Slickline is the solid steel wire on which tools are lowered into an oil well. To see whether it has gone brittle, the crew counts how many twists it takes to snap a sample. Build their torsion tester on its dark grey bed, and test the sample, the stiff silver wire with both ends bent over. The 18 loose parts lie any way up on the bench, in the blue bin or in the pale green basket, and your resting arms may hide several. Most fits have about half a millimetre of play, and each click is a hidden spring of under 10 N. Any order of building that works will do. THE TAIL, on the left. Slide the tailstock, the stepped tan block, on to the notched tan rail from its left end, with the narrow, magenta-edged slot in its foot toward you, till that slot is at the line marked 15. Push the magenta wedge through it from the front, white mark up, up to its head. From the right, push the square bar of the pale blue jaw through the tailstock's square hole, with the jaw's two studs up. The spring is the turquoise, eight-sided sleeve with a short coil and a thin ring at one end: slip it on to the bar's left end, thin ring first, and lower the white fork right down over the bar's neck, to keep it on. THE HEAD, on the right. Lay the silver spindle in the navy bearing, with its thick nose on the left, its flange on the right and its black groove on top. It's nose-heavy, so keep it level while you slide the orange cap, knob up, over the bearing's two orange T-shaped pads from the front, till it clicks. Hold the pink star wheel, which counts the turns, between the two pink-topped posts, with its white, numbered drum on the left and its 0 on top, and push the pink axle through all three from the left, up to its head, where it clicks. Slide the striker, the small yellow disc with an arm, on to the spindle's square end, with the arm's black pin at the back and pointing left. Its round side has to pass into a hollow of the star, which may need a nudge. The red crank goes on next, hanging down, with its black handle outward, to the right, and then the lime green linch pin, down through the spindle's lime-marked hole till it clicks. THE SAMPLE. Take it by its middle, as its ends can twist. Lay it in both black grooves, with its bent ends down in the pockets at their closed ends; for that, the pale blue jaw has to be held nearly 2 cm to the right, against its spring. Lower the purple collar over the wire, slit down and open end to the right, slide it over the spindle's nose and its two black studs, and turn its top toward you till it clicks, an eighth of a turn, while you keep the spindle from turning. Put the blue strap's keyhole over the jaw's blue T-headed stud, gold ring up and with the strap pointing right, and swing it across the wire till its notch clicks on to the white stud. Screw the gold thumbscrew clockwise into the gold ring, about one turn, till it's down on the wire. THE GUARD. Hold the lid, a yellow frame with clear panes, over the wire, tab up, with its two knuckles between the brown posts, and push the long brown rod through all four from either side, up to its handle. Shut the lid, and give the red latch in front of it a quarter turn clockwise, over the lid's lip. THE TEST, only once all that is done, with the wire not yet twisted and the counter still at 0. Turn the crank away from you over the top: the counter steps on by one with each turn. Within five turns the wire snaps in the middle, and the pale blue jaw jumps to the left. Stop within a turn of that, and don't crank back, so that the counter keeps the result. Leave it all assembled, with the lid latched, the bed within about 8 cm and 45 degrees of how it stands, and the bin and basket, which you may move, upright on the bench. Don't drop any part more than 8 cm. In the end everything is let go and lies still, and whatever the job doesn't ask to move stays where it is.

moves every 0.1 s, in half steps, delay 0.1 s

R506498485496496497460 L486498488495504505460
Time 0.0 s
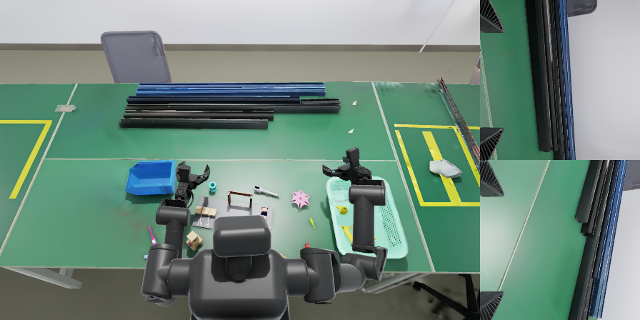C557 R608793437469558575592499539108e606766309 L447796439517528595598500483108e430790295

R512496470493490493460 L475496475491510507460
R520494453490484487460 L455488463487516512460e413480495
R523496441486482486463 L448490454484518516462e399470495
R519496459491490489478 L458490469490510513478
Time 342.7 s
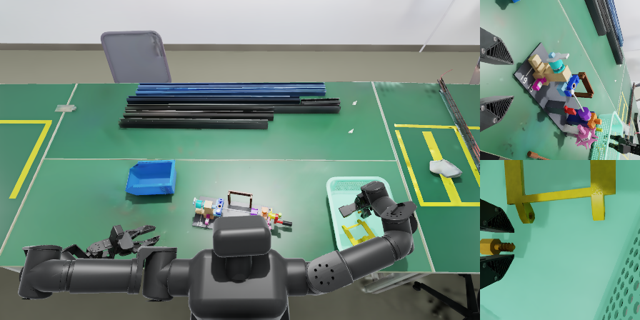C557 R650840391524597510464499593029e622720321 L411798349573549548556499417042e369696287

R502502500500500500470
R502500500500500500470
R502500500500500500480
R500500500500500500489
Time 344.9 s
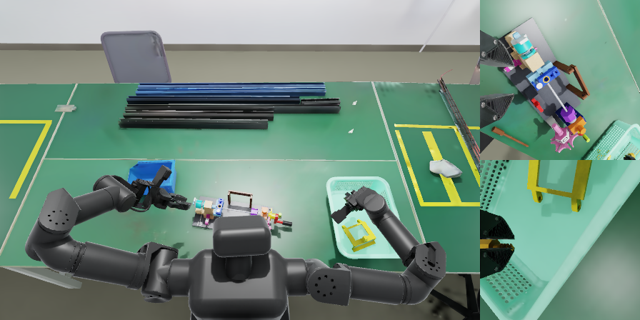C557 R625811391522591536436486575012e629722289 L446779376561578516562467429037e384672308

R389476502524462495490e500492470 L598452570464504515500e626454635
R393482496519462493490 L594456571464504515500e641472625
R402486494518468496490 L587460563471502510500
R413484499518472498490 L574470555477500509500
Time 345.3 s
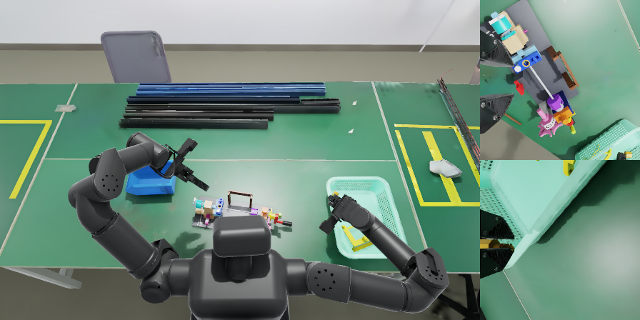C557 R603806392513582555418478553012e629722283 L464769390554584494565454439037e408663332

R423488496516474498490 L556482541481500508500
R429488497514476496490 L549490534485500508500
R431488497512478496490 L535506518489500505500e527534541
R431488499512476498490 L529518508494500503500e500534530
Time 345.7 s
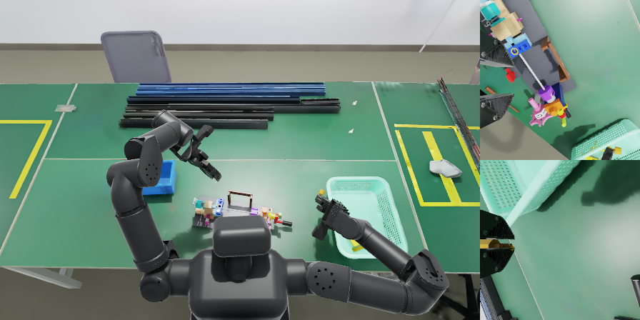C557 R588803392504575566409475534012e629722282 L475765397549586483568451446037e426665344

R407482500518468496490 L520514501
R387478500523462493490e504486534 L512506498
R365478497526454495490e504484550
R362480494526452495490 Le485512506
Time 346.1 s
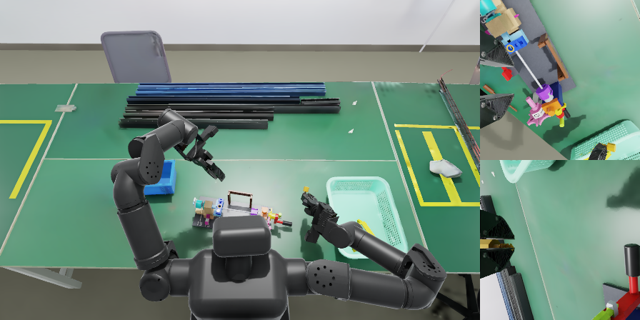C557 R569798394490564576403476507012e629721286 L478767398549585482568450447037e426669348

R362480495525454493490 Le481516507
R362478495525454493490 L504498499
R360478496526452495490
R363478497528452494490
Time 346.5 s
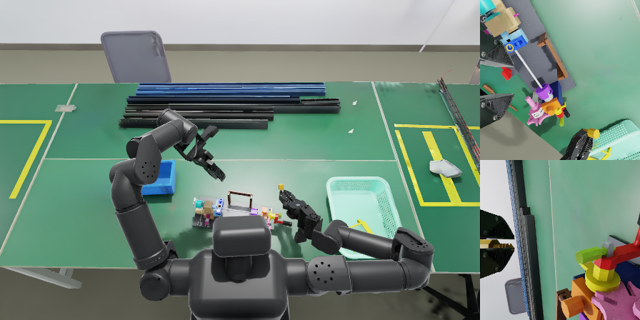C557 R541792394466549580406484471012e628721301 L478767398549585481568450447037e424671348

R365478499527452492490
R365476499527452492490 Le480514505
R371472502527456492490e462518583 Le481516507
R377474504525458493490e459520576
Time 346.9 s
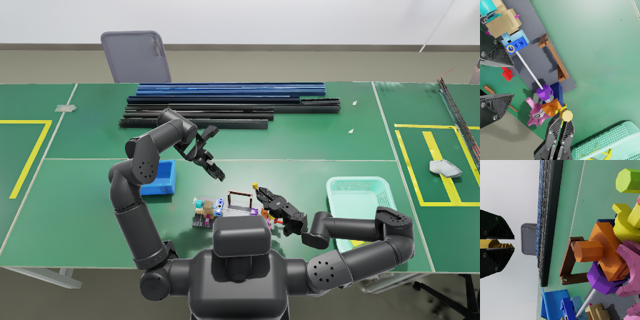C557 R514787394442536573421498439012e623722320 L478767398548586482568450447037e423671349

R398480503522466495490
R416482503518472496490
R434486502514478496490
R446486505512480498490
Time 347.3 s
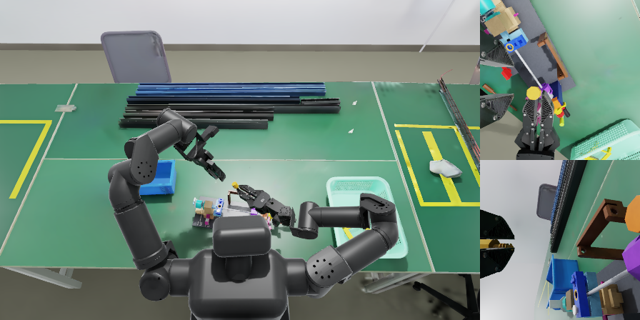C557 R494784394428529562437510423012e615724332 L479767397549585481568450447037e422672349

R458488505510486499490
R469488506508490499490 Le488512504
R480490503506494499490 Le488512504
R495494505
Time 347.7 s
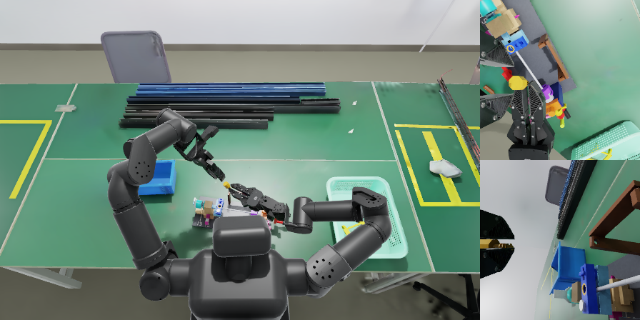C557 R487782394422527557445515418012e611724337 L478767398548586482568450447037e421673349

R501496504
R501496504
R500496502
R500496502
hold
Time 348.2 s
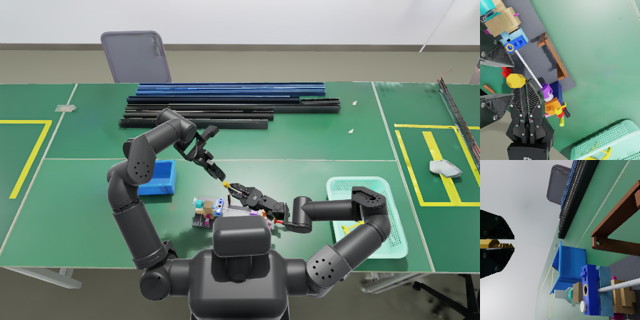C557 R486782394422526557446516418012e611724338 L479767397549585481568450447037e420674349

hold
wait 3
L510516497500502500500
L519530492
L519526488498504500500
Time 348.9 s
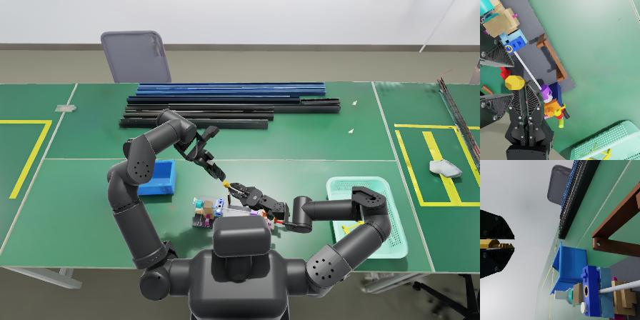C557 R486782394422526557446516418012e611724338 L479769398548586482568450446037e420674350

L515522490
L515522494
L513522492e493516507
L509512493e491514505
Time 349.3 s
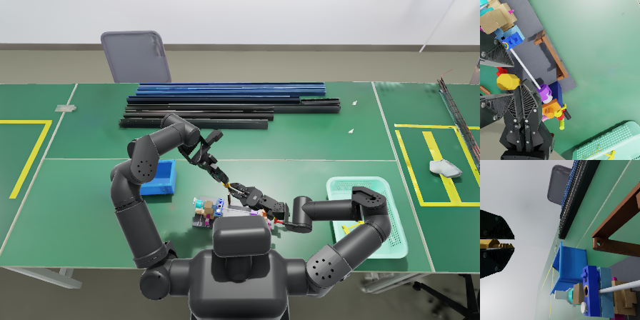C557 R486782394422526557446516418012e611724338 L482774396548586481567450445037e421676351

L509508493
L509510495
L509512495
L509514495
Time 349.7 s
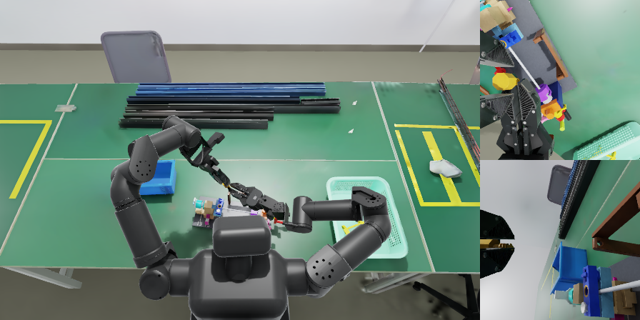C557 R486782394422526557446516418012e611724338 L483776396548586481567450445037e420678352

L509514495
L507508495
L503504496
hold
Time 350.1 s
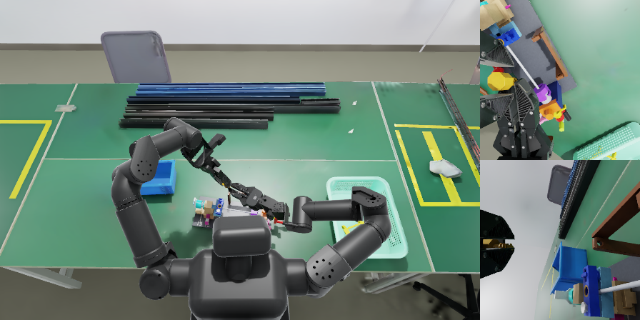C557 R486782394422526557446516418012e611724338 L484778395548586481567450445037e421679353

L502500498500500498463
L502500500500500498463
L502500498500500500473
L500502498500500500479
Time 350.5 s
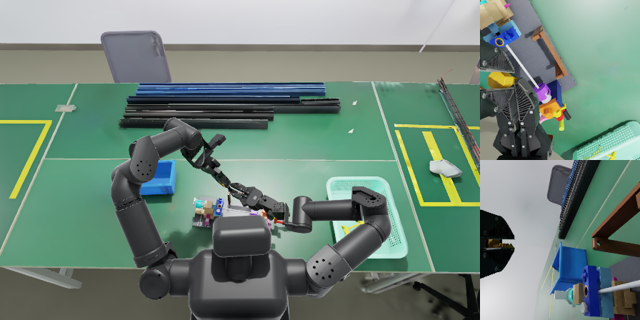C557 R486782394422526557446516418012e611724338 L485778395549585481567449446021e420679353

L500500500500500500479
L500500500500500500479
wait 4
R498500500500500500520
R498500500500500500520
R500500500500500500517
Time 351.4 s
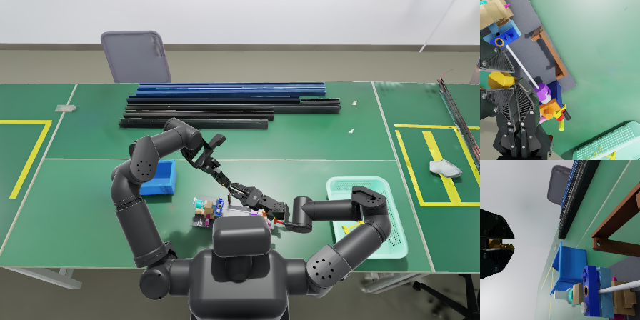C557 R486782394422526557446516418018e611724338 L485778395549585481567450446022e420679353

R500502500500500500507
hold
hold
hold
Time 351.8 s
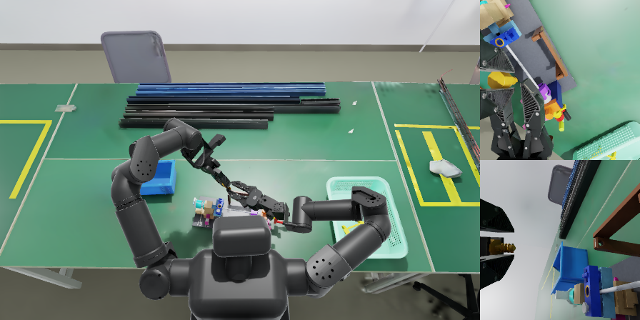C557 R486781394422526557446516418030e611724337 L485778395548585481567450446022e420679353

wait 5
R517494488
R531490478
R548486468496502502500 L498506496502502504490
R556484463493506507500 L495512495503504508490
R556488465486512518500 L491522491508510513490
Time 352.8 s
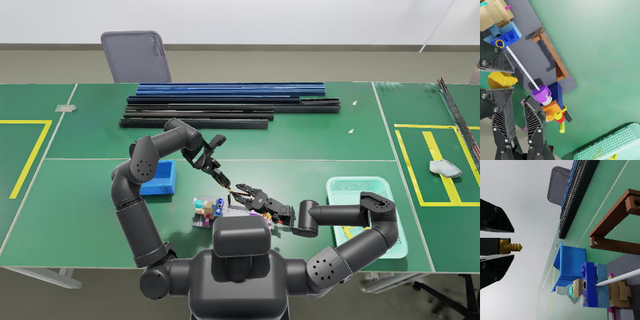C557 R493780389422526557445514418030e616723330 L484779395547586481567451444022e421679353

R550494467481516525500 L485532490510512519490
R545512472472520532500 L477550481516518528490
R537518477465524539500 L471564476521524538490e519500506
R534524480460526537500 L472566469521526538490e521506509
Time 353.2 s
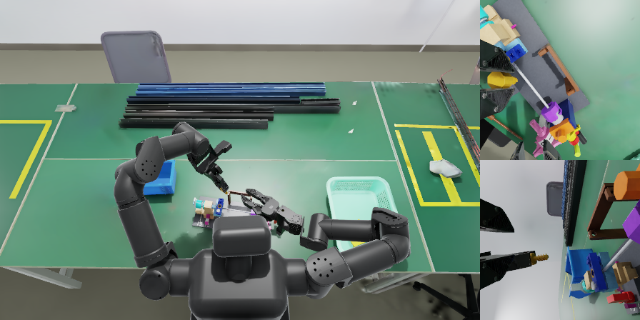C557 R502778384425519563435490425030e623725319 L480787393529595487568470433021e424677353

R534522480460524533500 L480564468518526534490
R528516480465520529500 L483558474514522528490
R524514483469518524500 L483552478511516525490
R518512486472514520500 L486542488508508515490e498532518
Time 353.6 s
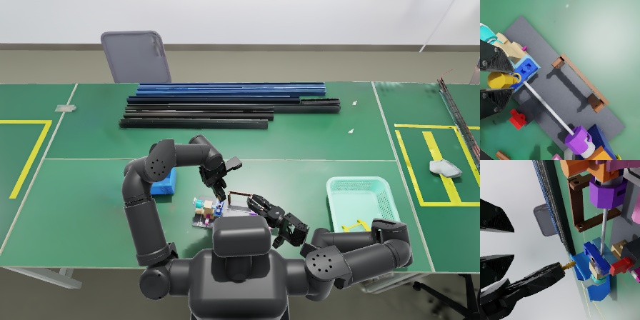C557 R509782381431520570430457443030e624729314 L476798388505600497560495420021e430678355

R515508488478512517500 L493536489501504506490e482542518
R521508487471516522500 L499526494
R528512482459520527500 L500516498500502500490
R534512480450524533500 L498506502
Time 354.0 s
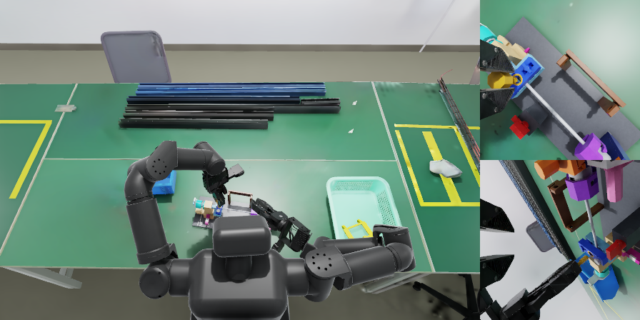C557 R513784379436526573432436463030e625729310 L475805387500600499558499418022e429683357

R536512479446524535500 Le483520506
R538510481446524533500 Le481524507
R538506483448524533500 L502504500
R537500487448522533500
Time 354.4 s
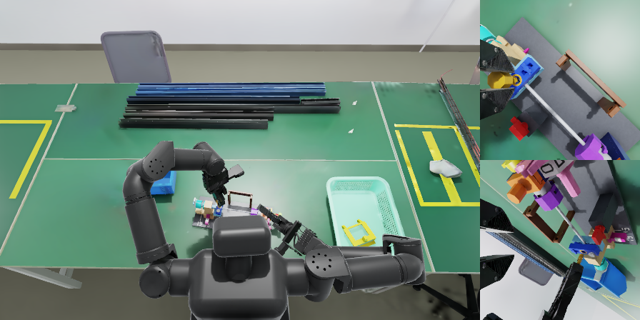C557 R521789374441541570448415505030e628725300 L475805387500600499558499418022e427685358

R537502487448522533500
R538496495451520530500
R535500493451518530500 Le482522504
R540500499455518528500e499474464 Le482522504
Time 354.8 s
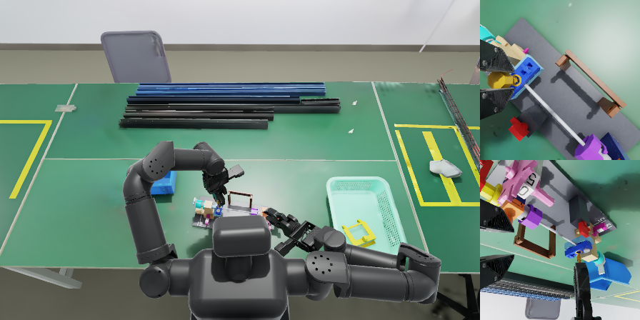C557 R527792369439554559472417547030e629719287 L474805387500600500557500418022e427686358

R540502497455518528500e499476474 L504500498
R537512491455518526500
R537512491457518526500
R537510491455518530500
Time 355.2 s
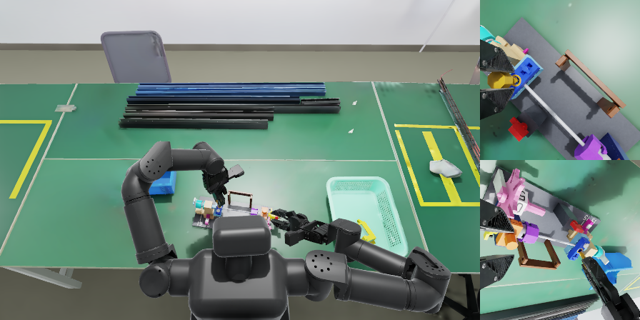C557 R534794367434559547496435576030e629715281 L475805387500600499557499418022e425688359

R541510493454518532500 Le488516504
R541512493454520532500 Le488518504
R541514491454522532500
R535514491461520527500
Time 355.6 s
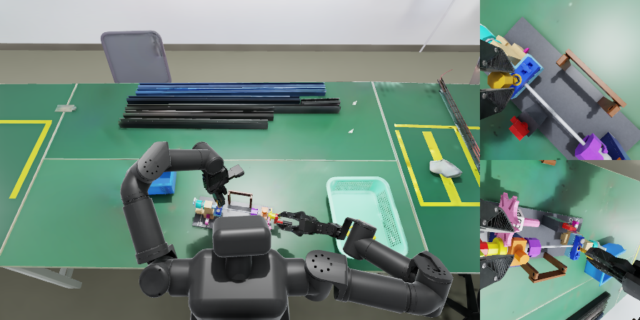C557 R541796364426556536519466592030e629715279 L475805387500600499557499418022e424690359

R529514492469516522500
R521510491476512517500
R517508492480512515500
R511506495485510512500
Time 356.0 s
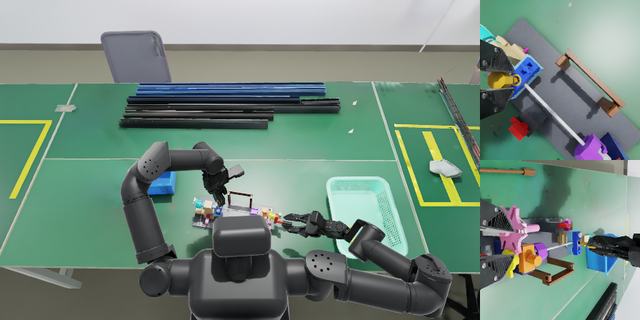C557 R546798362421552532533491594030e629715279 L475805387500600499557499418022e424690359

R510506497489506507500 Le492514503
R506504497495504505500 Le492514503
hold
hold
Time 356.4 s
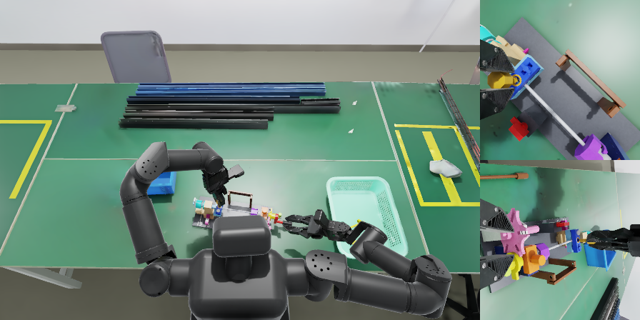C557 R548799362420550532536498593030e629715279 L475805387500600499558499418022e423691359

hold
hold
L500502500
L500506500
L500508500
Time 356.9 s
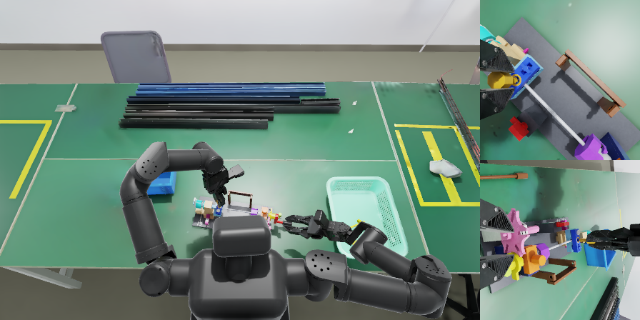C557 R548799362420550533537499593030e629715279 L475805387500600499557499418022e423692359

L500508502
L500506500
L500506500
L500508498
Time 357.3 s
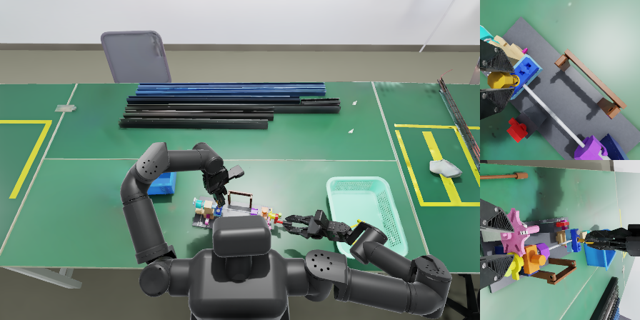C557 R548799362420550533537499593030e629715279 L475806387500600500557499418022e423693360

L500508498
L500508498
L500508500e497518504
L498510500e497520504
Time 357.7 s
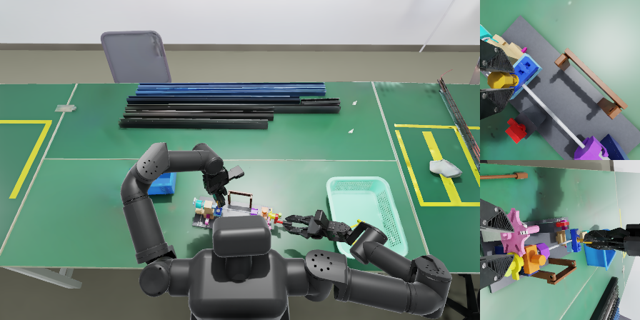C557 R548799362420550533537499593030e629715279 L475807387500600500557499418022e423693360

L498512498
L500500500
hold
hold
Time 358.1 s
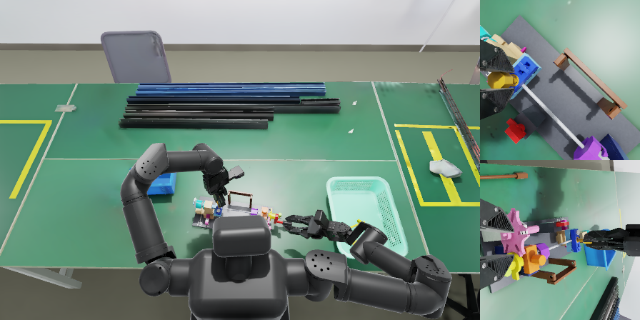C557 R548799362420550533537499593030e629715279 L475808387500600499557499418022e422695360

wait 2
L500496500
L500494500
L500492500
L500490500
L500492500
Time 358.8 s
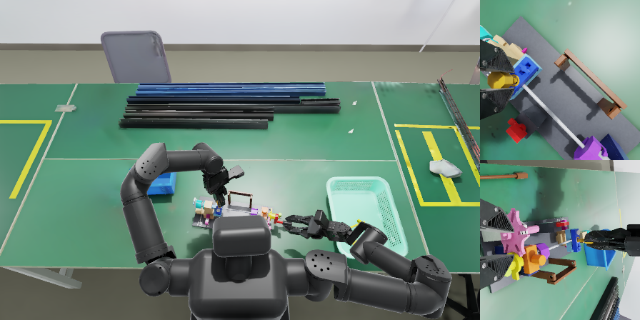C557 R548799362420550533537499593030e629715279 L475806387500600499558499418022e422694360

L502496498
hold
hold
hold
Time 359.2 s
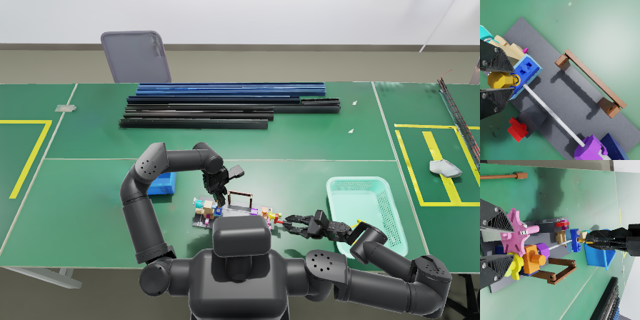C557 R548799362420550533537499593030e629715279 L475806387500600499557499418022e422694360

hold
L500498500
L500498502
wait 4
L498500500
hold
L498502500
L500504500
L500506498
L500508498
L500508498
L498510498
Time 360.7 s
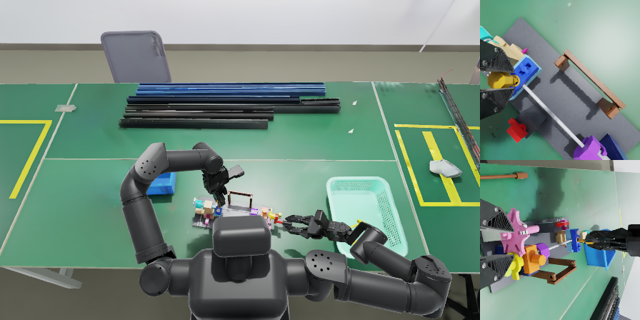C557 R548799362420550533537499593030e629715279 L475806387500600500557499418022e422694360

L498510498
L500510498
L500510498
L498512500e499518504
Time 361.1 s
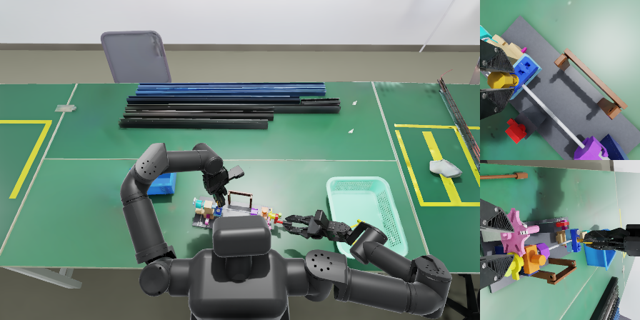C557 R548799362420550533537499593030e629715279 L475807387500600499557499418022e422695360

L498514500e499520504
L500500500
hold
hold
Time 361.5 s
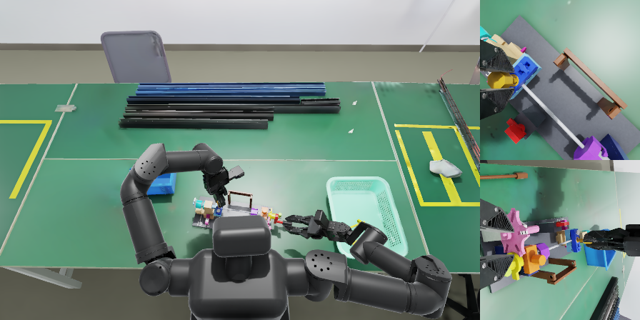C557 R548799362420550533537499593030e629715279 L475808387500600499557499418022e422696360

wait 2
L500500500500510500490
L498500500500520500490
L500500498500532500490
L503500496500538500490
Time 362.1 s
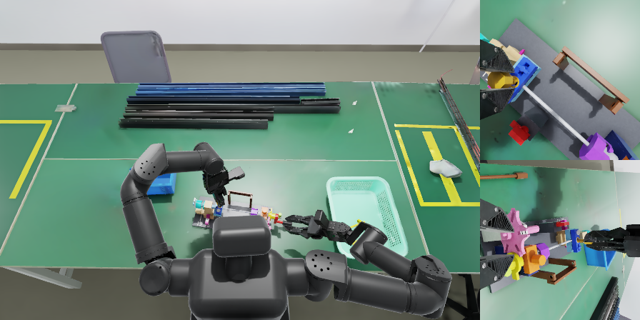C557 R548799362420550533537499593030e629715279 L474807387500600500549500413022e422696360

L503500494500540500490
L501502494498540498490
L501502494498540498490
L501500494500540500490
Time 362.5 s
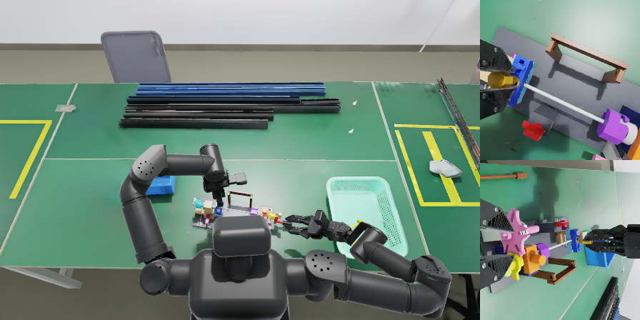C557 R548799362420550533537499593030e629715279 L475808387500600499522499402022e421696360

L501500494500540500490
L501502494500540500490
L499502494500540500490
L499502494498540500490
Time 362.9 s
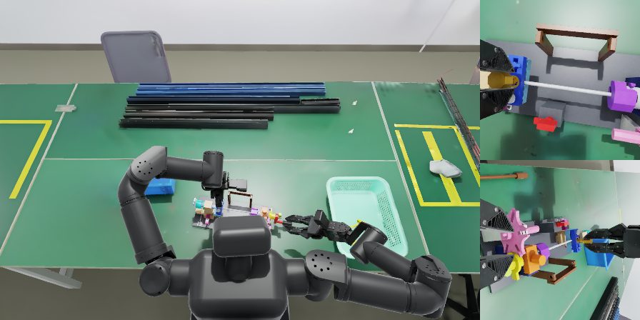C557 R548799362420550533537499593030e629715279 L475808387500600500493500400022e420693359

L499502494498540500490
L497502494500540500490
L497502494500540500490
L497502494498540500490
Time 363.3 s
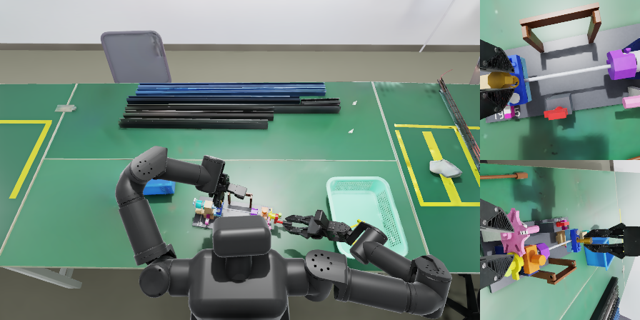C557 R548799362420550533537499593030e629715279 L475808387500600500464500407022e420690358

L497502494498540500490
L497502494500540500490
L497502494500540500490
L495502495500540500490
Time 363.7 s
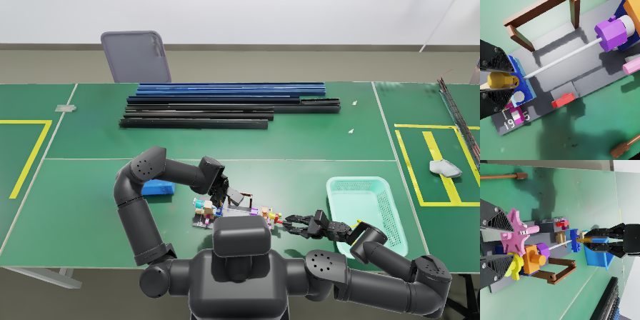C557 R548799362420550533537499593030e629715279 L475808387500600500438500421021e419687356

L496502497498540502490
L496502497498538502490e492506499
L496504497498538500490e490508499
L498504496498538498490
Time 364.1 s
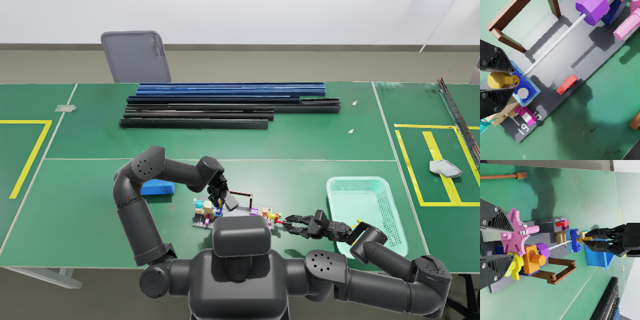C557 R548799362420550533537499593030e629715279 L475808386499600500418499443021e418686356

L498502496500538500490
L498502496500540500490
L500500498500540500490
L498500498498538500490
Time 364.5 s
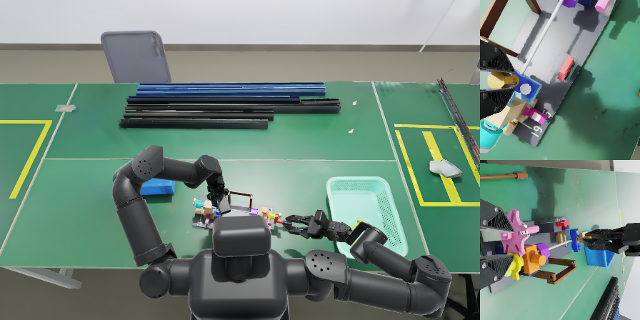C557 R548799362420550533537499593030e629715279 L474808386500600500405500469021e418687356

L498500498498540500490
L498502498500540500490
L500504498500538500490
L500502498500538502490
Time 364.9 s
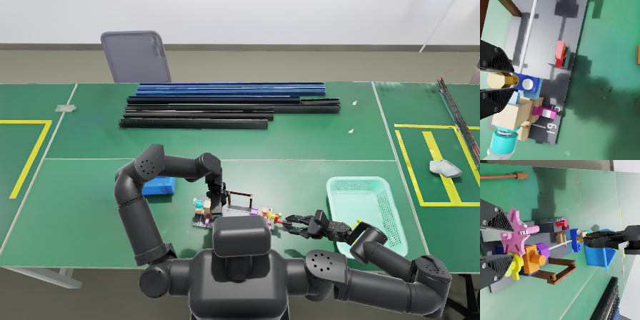C557 R548799362420550533537499593030e629715279 L474808386500600500400500498021e420687357

L500502498500540502490e503514508
L500502498500540500490e501516506
L500502500498538498490
L498502500498540500490
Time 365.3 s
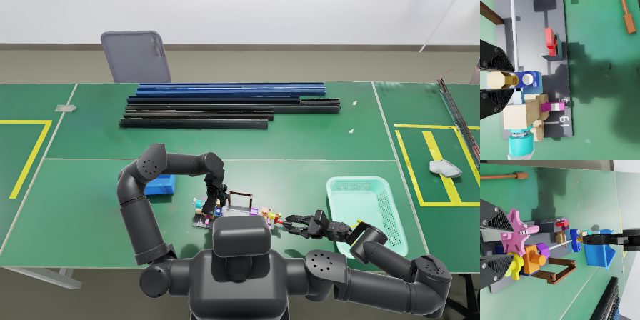C557 R548799362420550533537499593030e629715279 L474808386500600501404499527021e421689358

L498502500500540502490
L498502498500540500490
L498502498500540500490e501514506
L498500500500540500490e501518506
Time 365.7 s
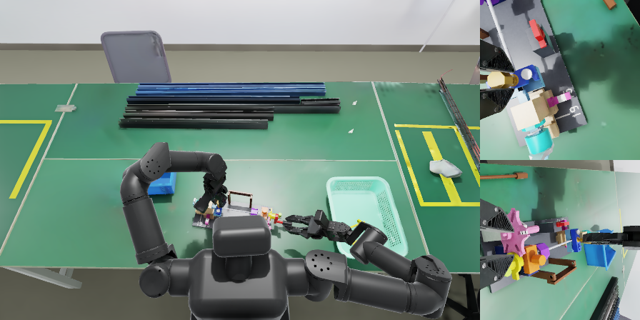C557 R548799362420550533537499593030e629715279 L474808386500600501416500554021e424689359

L500502500498538500490
L500502500500538502490
L498502500500540502490
L498500498500540500490
